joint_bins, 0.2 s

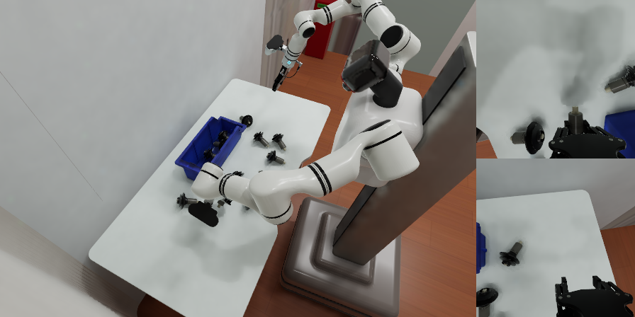R joints 48 49 -146 -92 79 60 51, 386 -367 162, 24 -11 -97, -19 -98 6, 52. L joints -44 -72 141 57 -109 -57 -86, 384 247 79, 9 -34 -94, 98 -12 13, 26. Camera 127 691 971, 25 -56 -79, -92 -40 0

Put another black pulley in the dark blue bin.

128 128 128 128 128 128 128 214 110 143 127 156 138 127 128 0
